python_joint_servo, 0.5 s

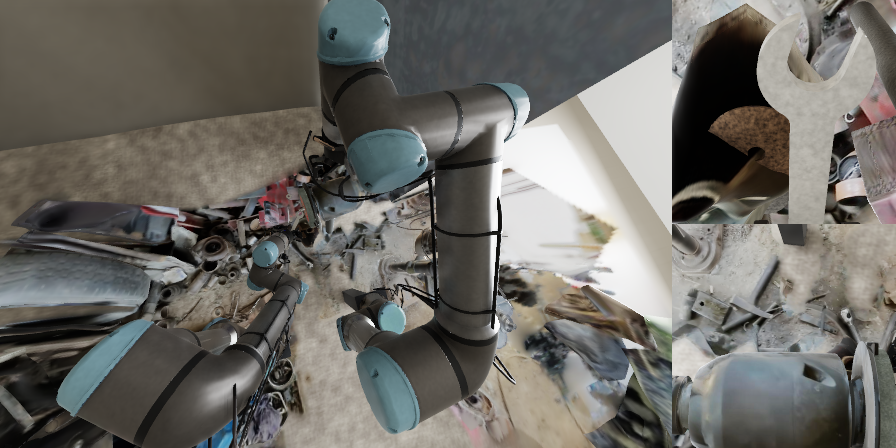R joints 94 -86 55 -60 -96 -4, 463 -116 696, 1 -10 -100, -13 99 -10, 87. L joints 51 -79 142 -187 -88 -4, 467 49 231, 45 -31 -84, 57 82 0, 38. Camera 232 10 1135, 22 -18 -96, -25 -96 12
right.servo_j([1.633, -1.499, 0.963, -1.044, -1.671, -0.073])
right.gripper.move(0.087)
left.servo_j([0.882, -1.370, 2.478, -3.256, -1.528, -0.068])
left.gripper.move(0.038)

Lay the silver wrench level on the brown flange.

right.gripper.move(0.088)
left.servo_j([0.767, -1.074, 2.455, -3.525, -1.413, -0.234])
left.gripper.move(0.000)
